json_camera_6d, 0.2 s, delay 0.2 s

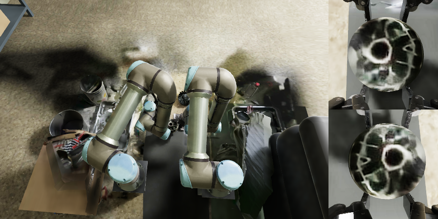R 112 131 1466, -23 44 87, 7 -88 46, 53. L -12 124 1470, 27 47 84, -8 88 -47, 53. Camera 1413, 0 -46 -89
{"right": {"position": [0.112, 0.131, 1.466], "rotation": [-0.970, -0.168, -0.177, 0.068, -0.883, 0.464], "gripper": 0.053}, "left": {"position": [-0.012, 0.124, 1.470], "rotation": [0.959, -0.062, -0.275, -0.077, 0.881, -0.467], "gripper": 0.053}}

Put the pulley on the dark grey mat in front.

{"right": {"position": [0.109, 0.141, 1.484], "rotation": [-0.968, -0.170, -0.184, 0.067, -0.884, 0.464], "gripper": 0.053}, "left": {"position": [-0.008, 0.132, 1.486], "rotation": [0.957, -0.060, -0.285, -0.083, 0.882, -0.463], "gripper": 0.053}}
